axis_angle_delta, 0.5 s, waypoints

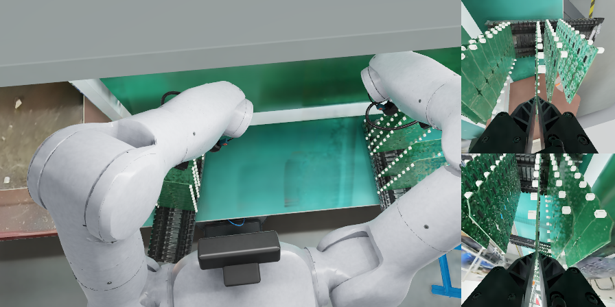R 324 -518 295, -12 -69 -71, 98 4 -19, 2. L 294 135 299, -4 52 -85, -95 24 19, 2. Camera 97 8 1117, 21 -2 -98, -11 -99 0

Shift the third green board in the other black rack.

right position: -1.5 -0.2 0.3; rotation: -0.67 -0.72 -0.15 0.5; gripper: 0.0
left position: 0.6 -0.1 0.0; rotation: 0.62 -0.33 -0.71 0.2; gripper: 0.0
